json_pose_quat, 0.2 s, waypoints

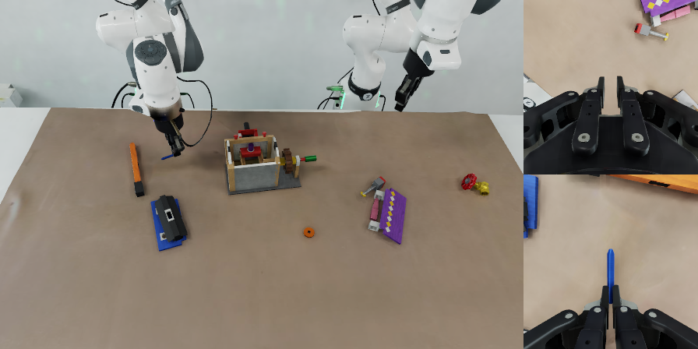R 404 -256 75, 0 -2 -100, -88 -47 1, 6. L 383 368 251, 0 0 -100, 76 -65 0, 17. Camera 1073 -34 853, -60 3 -80, 2 100 3
{"right": {"position": [0.404, -0.256, 0.075], "rotation": [0.010, 0.857, -0.514, 0.003], "gripper": 0.006}, "left": {"position": [0.383, 0.368, 0.251], "rotation": [0.001, 0.907, 0.421, -0.002], "gripper": 0.017}}

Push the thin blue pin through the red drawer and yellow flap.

{"right": {"position": [0.406, -0.254, 0.112], "rotation": [0.002, 0.857, -0.515, -0.001], "gripper": 0.000}}
